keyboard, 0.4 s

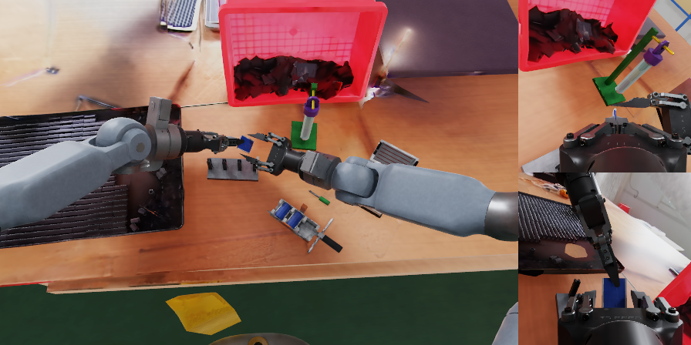R -23 773 443, -78 38 50, 36 -39 85, 49. L -37 761 448, 74 58 35, 66 -52 -53, 3. Camera 901, 1 90 43, 100 -1 0

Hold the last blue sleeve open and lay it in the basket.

L> x3
